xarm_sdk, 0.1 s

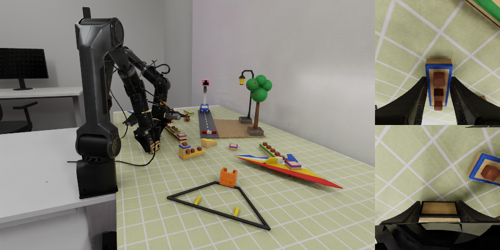R 173 -107 19, 19 -19 -96, 67 75 -2, 63. L 207 7 22, -23 -14 -96, 55 -84 -1, 31. Camera 32 -842 319, 35 89 -28, 93 -36 1
right.set_servo_cartesian([172.7, -107.5, 18.5, -178.8, 15.5, 138.6])
right.set_gripper_position(534)
left.set_servo_cartesian([207.0, 6.5, 22.2, -179.5, 15.8, 33.3])
left.set_gripper_position(261)

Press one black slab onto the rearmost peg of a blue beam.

right.set_servo_cartesian([173.1, -109.8, 16.5, -179.3, 15.4, 137.9])
right.set_gripper_position(185)
left.set_servo_cartesian([207.4, 9.8, 34.3, -179.5, 15.8, 34.2])
left.set_gripper_position(0)
